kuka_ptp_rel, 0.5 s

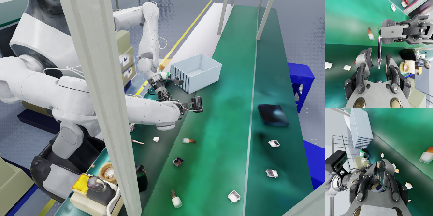R joints -164 84 136 -68 76 -17 25, 474 138 179, 5 84 -54, 37 -52 -77, 9. L joints -10 -28 39 -127 -45 23 23, 415 140 162, 68 -42 -61, -4 -84 54, 37. Camera 639 -533 803, -27 69 -67, 93 37 0

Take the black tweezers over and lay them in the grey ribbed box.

R: PTP_REL {A1 0.02, A2 0.05, A3 -0.01, A4 0.01, A5 0.02, A6 -0.01, A7 -0.07}
R: GRIP(0.0)
L: PTP_REL {A1 0.34, A2 -0.85, A3 -0.26, A4 1.15, A5 -0.10, A6 -0.64, A7 -0.53}
L: GRIP(0.0)
